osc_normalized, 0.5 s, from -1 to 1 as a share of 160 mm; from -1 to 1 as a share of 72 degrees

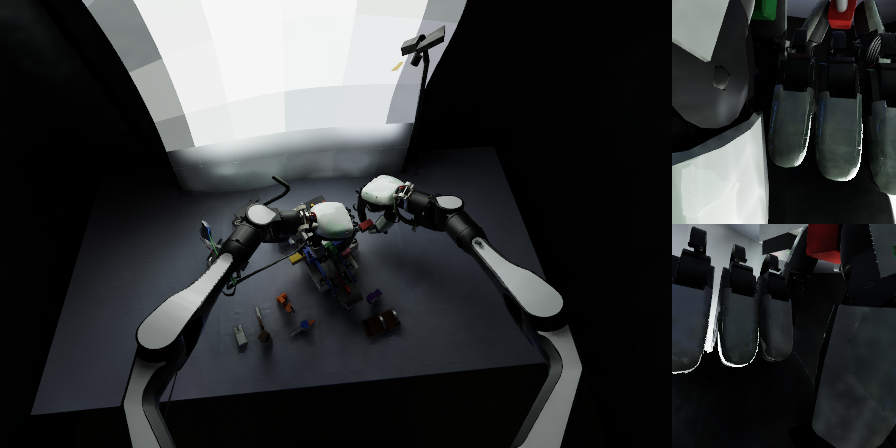R 559 -120 79, -41 77 -49, -88 -47 1, 18, tips 51 95 64, 57 54 70, 21 75 0, 32 74 -16, 44 72 -32. L 486 -28 94, -59 -27 -76, 39 -92 2, 18, tips 37 -94 66, 39 -55 72, 15 -76 5, 30 -74 -7, 46 -73 -20. Camera 135 9 953, 45 -5 -89, -11 -99 0

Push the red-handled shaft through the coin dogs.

[0.000, 0.000, 0.000, 0.000, 0.000, 0.000, 0.76, 0.000, 0.000, 0.000, 0.000, 0.000, 0.000, 0.000, 0.000, 0.000, 0.000, 0.000, 0.000, 0.000, 0.000, 0.000, 0.034, 0.017, 0.180, 0.000, 0.000, 0.000, 0.51, 0.000, 0.000, 0.000, 0.000, 0.000, 0.000, 0.000, 0.000, 0.000, 0.000, 0.000, 0.000, 0.000, 0.000, 0.000]
